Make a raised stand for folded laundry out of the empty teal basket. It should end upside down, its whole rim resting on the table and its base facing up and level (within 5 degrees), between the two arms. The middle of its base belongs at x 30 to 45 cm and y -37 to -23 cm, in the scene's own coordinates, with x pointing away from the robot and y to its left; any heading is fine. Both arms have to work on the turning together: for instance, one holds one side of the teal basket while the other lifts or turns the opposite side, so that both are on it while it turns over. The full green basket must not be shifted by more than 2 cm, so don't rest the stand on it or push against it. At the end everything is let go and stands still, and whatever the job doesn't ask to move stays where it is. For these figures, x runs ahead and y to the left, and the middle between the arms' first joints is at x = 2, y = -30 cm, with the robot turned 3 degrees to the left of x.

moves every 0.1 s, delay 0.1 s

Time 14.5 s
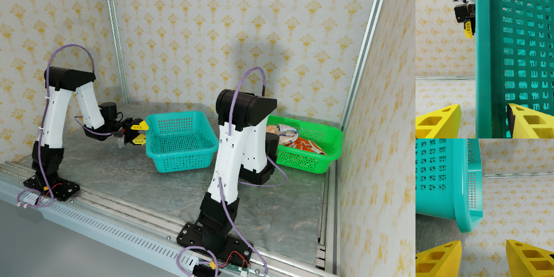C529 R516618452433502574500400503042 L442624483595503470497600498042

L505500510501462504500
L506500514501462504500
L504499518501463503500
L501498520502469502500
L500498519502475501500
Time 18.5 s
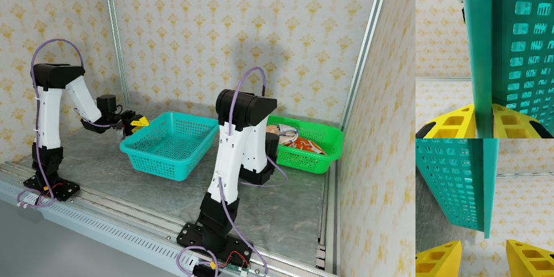C529 R516618452433502574500400503042 L443615482594502466497600498013

L499499502
hold
hold
hold
hold
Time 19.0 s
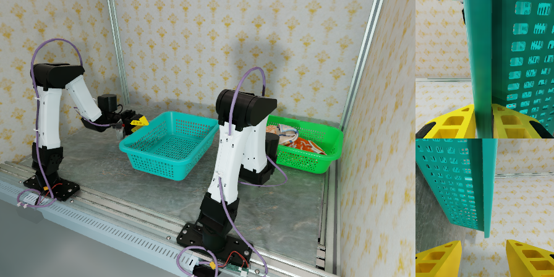C529 R516618452433502574500400503042 L443615483594502465497600498013

hold
R489499504500492499500
R477497507500485499500
R468496510499479500500
R464496507498476502500
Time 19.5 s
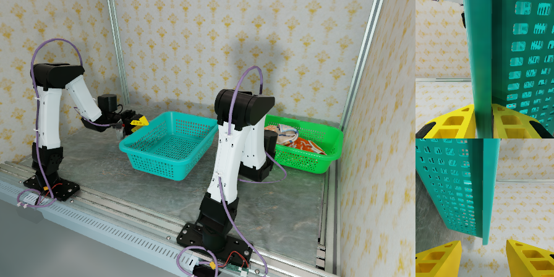C529 R513618455428503569497400501042 L443615483594502465497600498013

R469497505498482503500
R474499504497489503500
R479502503497495503500
R483501505497497503500
R489499505
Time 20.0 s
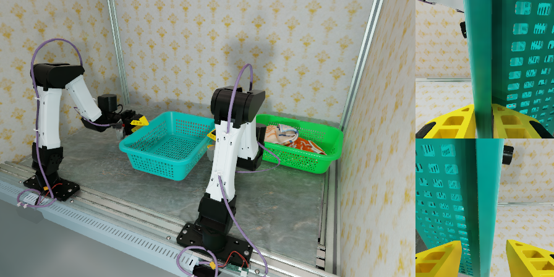C529 R501617459416502555498400502042 L443615483594502465497600498013

R493498504
R497498502
R499499501
hold
hold
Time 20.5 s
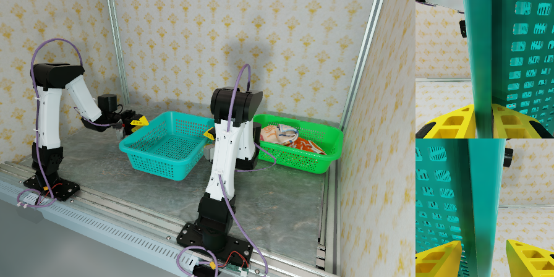C529 R499617460416502554499400501042 L443615483594502465497600498013

hold
hold
hold
hold
hold
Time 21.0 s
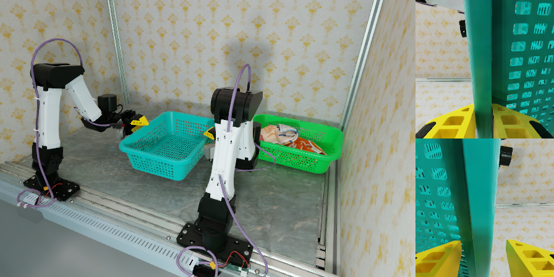C529 R499617460416502554499400502042 L443615483594502465497600498013

R500501499500500500460
R500501499500500500460
R500500499500500500479
R499499499500500499487
R500499499500500499487
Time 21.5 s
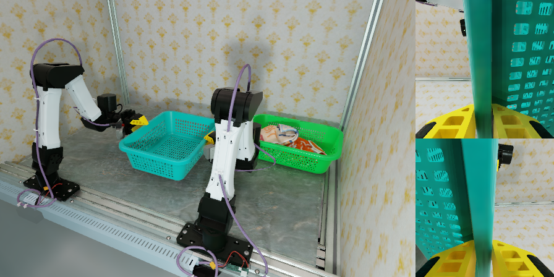C529 R499617460417502555500400503013 L443615484594502466497600498013

R500499499500500500487
R499493499498500501490 L501495499497500501490
R499487499496500502490 L500490500495500502490
R499479499489500506490 L500482500487499505490
R500473500483500510490 L500477500481499508490
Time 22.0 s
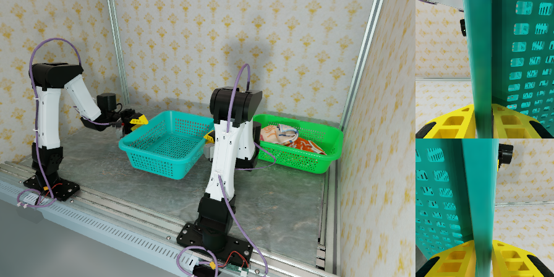C529 R499615460417502555500400504013 L443613483594502466497600497013

R500471501474500516490 L501475501471499512490
R501471502467501520490 L501476502463499515490
R500473502460501524490 L501480502456498518490
R500475501455501526490 L501482502452498521490
R500477502452501528490 L501485502448498522490
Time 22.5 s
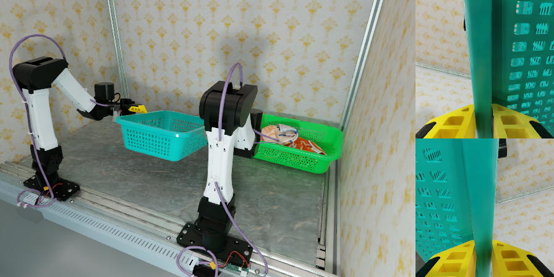C529 R499604459417503555517406531013 L443602483594503465485594468013

R500479502450502529490 L500489501445498523490
R500484501448502531490 L500496500443497524490
R499486501448503531490 L499500499443497525490
R499487501448503531490 L500501499443497524490
R500486502449503530490 L499502499444497524490
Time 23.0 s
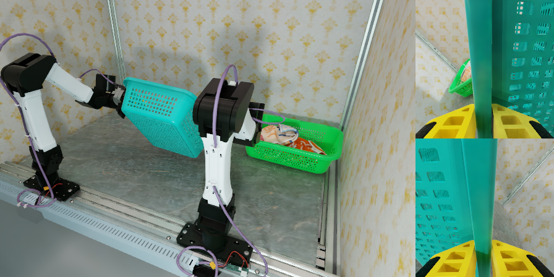C529 R498600459416506554543446572013 L443596484594505466469555422013

R500489502450504530490 L499507499444497523490
R500491502451504529490 L499509499444497523490
R499496502451505529490 L499513497445497523490
R500498502452505528490 L499516497445497523490
R500504503452505528490 L499521498446496523490
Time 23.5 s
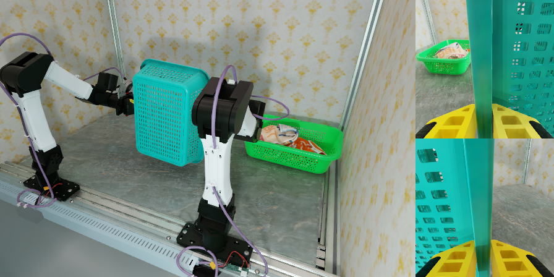C529 R498600458416508554554511583012 L443597484594508466467491406013

R500511503452505528490 L499527499446496522490
R500519504452505528490 L500535500445496522490
R500529504451506529490 L500544500444496523490
R499537502451506528490 L500552498444495523490
R498541501453506528490 L499557496446495522490
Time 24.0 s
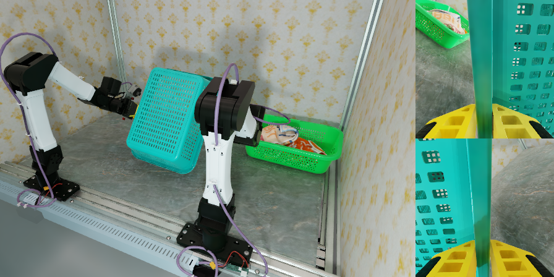C529 R498607459417511554546567558012 L443604484594511466482433428013

R499542501457506524504 L498558496451494522490
R499541502460506521500 L499558498456494522490
R500537504466505516506 L498556497464495520505
R500537503469505513500 L498556496468495519500
R500535503475505510500 L498554496474495517500
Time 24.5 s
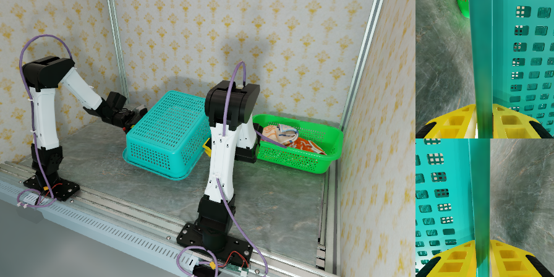C529 R498625458417517553527596512012 L442620484593515466505404472013

R500532503479504508500 L498551496479496515500
R500527503485503500509 L498547495488497517508
R500524503488502492500 L498544495496498519500
R501519503490500485514 L498540495503499522500
R502516503492498482500 L497539495506500524500
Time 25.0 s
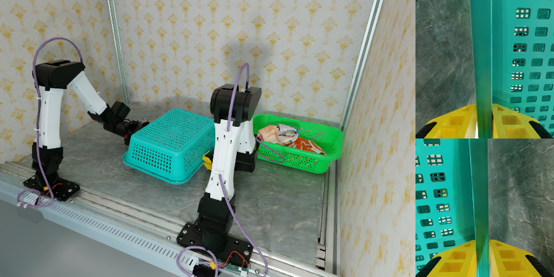C529 R498638458420529552525596485014 L442632485591525468522403489012

R501511502493496481495 L495537492506501525514
R501510501493496480488 L494533489505503525500
R501507501496497484493 L495524487502504518494
R502501502499497489500 L496515486500504511486
R502500501501498493500 L498508485499505505492
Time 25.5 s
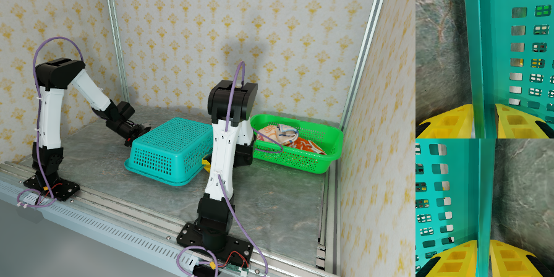C529 R497643458426548546542588477012 L441642487582550474547414483016

R503499502501499495500 L499505486498505502500
R503499502501499496500 L499503486498505501500
R503499502501499496500 L500502487498505500500
R503499502501500497500 L500501489498504500500
R502499502 L501500492498503499500
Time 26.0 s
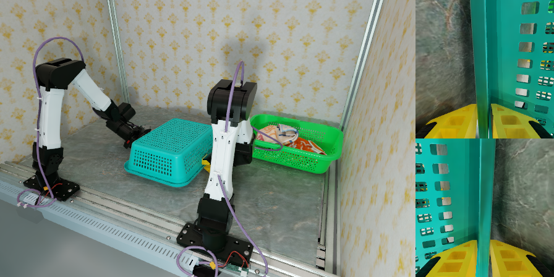C529 R498643458427551545545586477012 L441643485580554472550416482012

R501499502 L501499494
R501498502 L501499496
R500498502 L501499497
R500498502 L501499498
R500498502 L501499498
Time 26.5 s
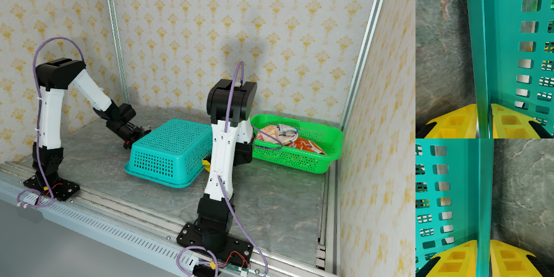C529 R498643458428552545547585477012 L440644484579554471550416481012

R500499501 L501499498
L501499498
L501499498
L501499499
hold
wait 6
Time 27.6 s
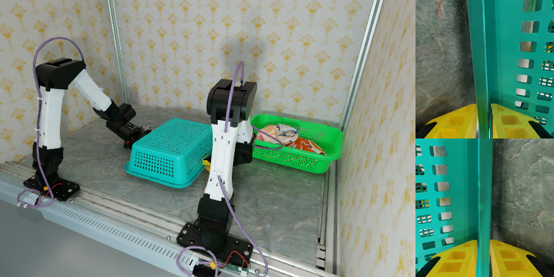C529 R498643458428552546547585477012 L441643483579553470549415481012

R500500500498499496506 L499502500502500504506
R502501499496499492506 L497503501504500509506
R505501497494498488510 L494503503505500513510
R506502495493498487507 L491502506508500516507
R507500492493498489511 L487501509509499516510
R508499490493499491508 L482501511510498515506
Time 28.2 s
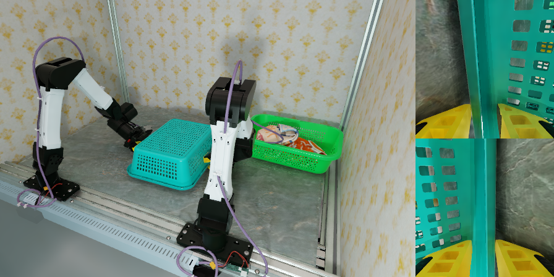C529 R500643459434561544556579476024 L441643482576556468552417480025

R512490488494501491514 L478493514511496515513
R514483488495502491511 L474487517512494515510
R517468488497503491516 L472476519513492516516
R517457490498504491511 L471468519513492516511
R515455491498505493516 L472468519512491516516
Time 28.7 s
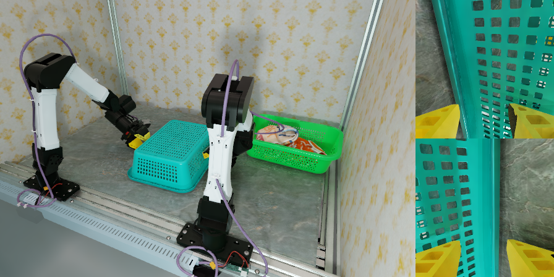C529 R503637457441569542565571474047 L439634482574561471556421474047

R512459491497505494511 L473472517510491516510
R508476490495504497506 L475489514507491516505
R505490491494503500500 L476502512505492515500
R504498492494503501500 L478510513505492514500
R504499494496503501500 L480510514505492513500
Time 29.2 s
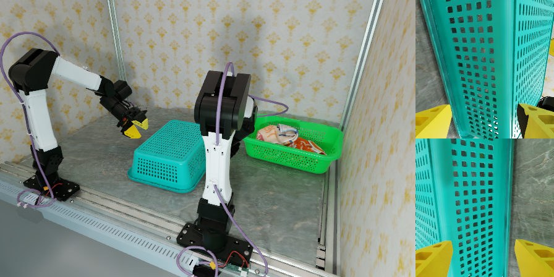C529 R506625456447572544569567473059 L437623483572565476559424471060

R505497496497503501500 L481509515506493512500
R505497497498503501500 L481509515506493512500
R504497498498502501500 L483507514506493511500
R503496500 L487506512506495509500
R501497501 L491506509504496507500
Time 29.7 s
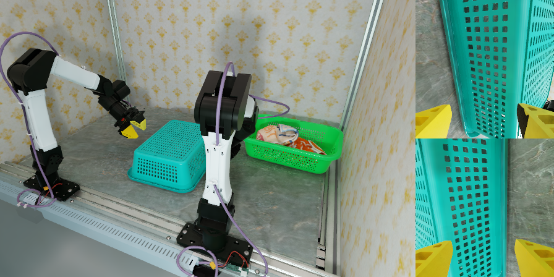C529 R506625455447573542569566470059 L434624485569569480564428472060

L494506507503497506500
L496505505502498504500
L498503503
L500501502
hold
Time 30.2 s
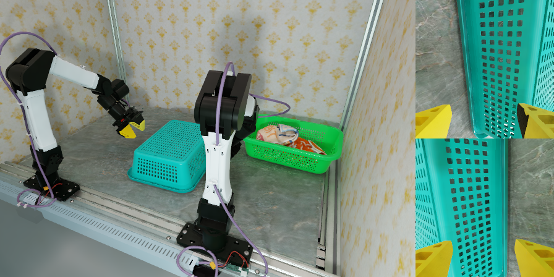C529 R507625455447573543568566470059 L432625487565574484569433471060

hold
hold
hold
hold
hold
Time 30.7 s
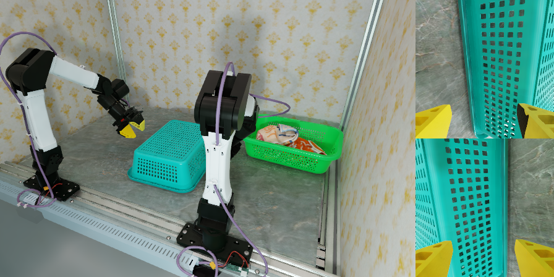C529 R507625455447573543568567470059 L432625487565574485569433471060

hold
hold
hold
hold
hold
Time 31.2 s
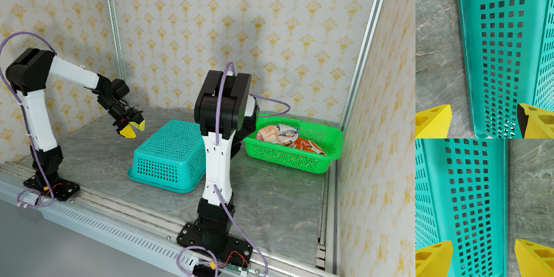C529 R507625455447573543568567470059 L432625487565574485569433471060

hold
hold
hold
hold
hold
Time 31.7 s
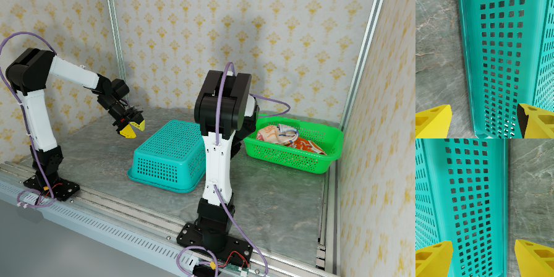C529 R507625455447573543568567470059 L432625487565574485569433471060

done
